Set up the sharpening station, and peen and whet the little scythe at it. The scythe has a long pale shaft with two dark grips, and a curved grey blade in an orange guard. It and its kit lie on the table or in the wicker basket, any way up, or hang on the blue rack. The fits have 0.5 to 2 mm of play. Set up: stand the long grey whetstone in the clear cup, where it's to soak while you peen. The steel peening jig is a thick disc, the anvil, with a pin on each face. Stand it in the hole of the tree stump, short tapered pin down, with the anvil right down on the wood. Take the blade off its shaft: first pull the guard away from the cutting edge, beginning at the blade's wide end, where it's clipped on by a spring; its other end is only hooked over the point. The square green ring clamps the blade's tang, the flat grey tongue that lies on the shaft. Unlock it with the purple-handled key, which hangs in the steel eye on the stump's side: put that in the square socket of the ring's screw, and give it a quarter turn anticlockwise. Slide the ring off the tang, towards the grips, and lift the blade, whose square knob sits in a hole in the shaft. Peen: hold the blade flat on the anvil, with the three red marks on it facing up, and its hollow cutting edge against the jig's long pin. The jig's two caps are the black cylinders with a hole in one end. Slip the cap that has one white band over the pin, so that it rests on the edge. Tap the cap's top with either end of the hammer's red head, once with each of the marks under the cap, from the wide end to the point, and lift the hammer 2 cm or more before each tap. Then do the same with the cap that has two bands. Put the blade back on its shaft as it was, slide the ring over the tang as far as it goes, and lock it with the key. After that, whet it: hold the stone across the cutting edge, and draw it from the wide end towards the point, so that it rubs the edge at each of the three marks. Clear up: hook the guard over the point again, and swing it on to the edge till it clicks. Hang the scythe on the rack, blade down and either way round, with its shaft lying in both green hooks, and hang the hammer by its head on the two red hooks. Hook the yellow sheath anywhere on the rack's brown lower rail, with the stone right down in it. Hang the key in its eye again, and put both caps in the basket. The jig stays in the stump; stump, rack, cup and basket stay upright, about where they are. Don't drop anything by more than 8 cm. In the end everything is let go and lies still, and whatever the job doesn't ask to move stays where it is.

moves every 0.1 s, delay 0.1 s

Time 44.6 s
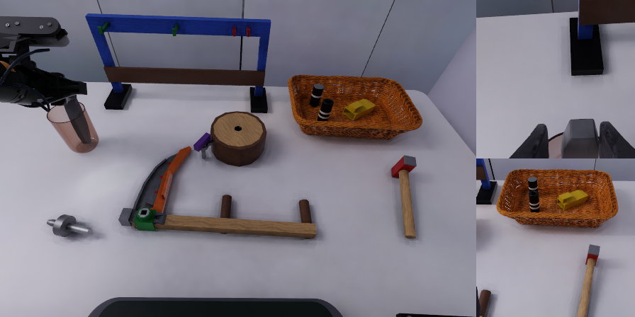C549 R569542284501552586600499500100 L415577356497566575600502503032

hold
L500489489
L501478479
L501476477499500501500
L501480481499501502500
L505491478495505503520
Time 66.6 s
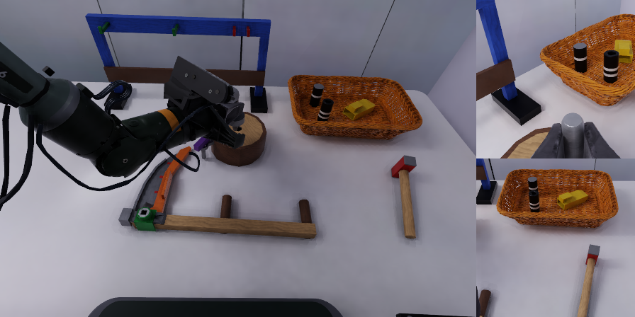C549 R569542284501552586600499500100 L501573346567523571572501431012

L503511519
L502510517
L500511512
L500512509
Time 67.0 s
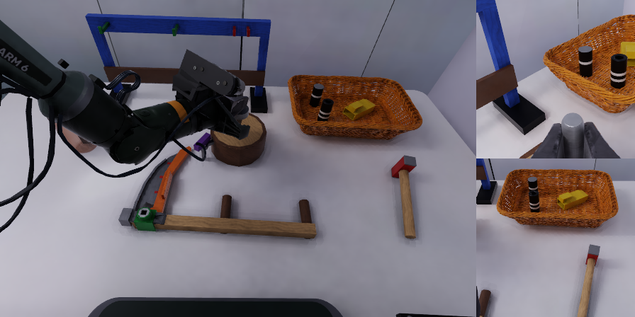C549 R569542284501552586600499500100 L503574351567524570572501431012

L499514509
L500514509
L499513506
L498514504
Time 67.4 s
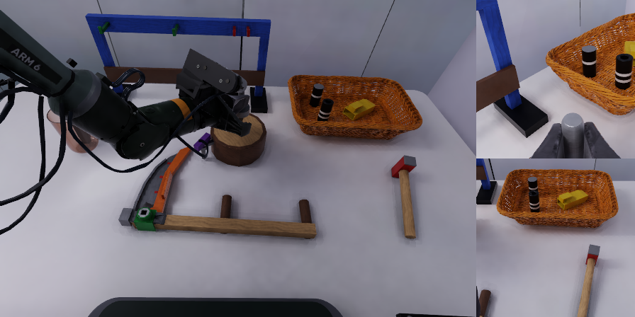C549 R569542284501552586600499500100 L504575353567524570572501431012

L497516502
L497517502
L498514502
L498509502
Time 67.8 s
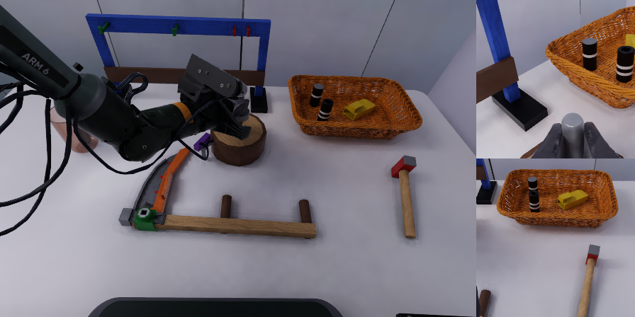C549 R569542284501552586600499500100 L503578353567526570572501431012

L498506502
L497505503
L497505503
L498505502
L498505502
